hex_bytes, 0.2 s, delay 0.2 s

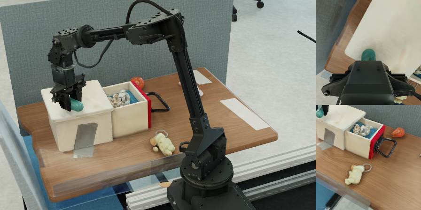R -196 596 949, 2 100 -1, 61 -1 80, 24. Camera 725, 0 53 85, 100 -1 0

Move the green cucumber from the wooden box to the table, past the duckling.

70190181A7FF7F57FAB01
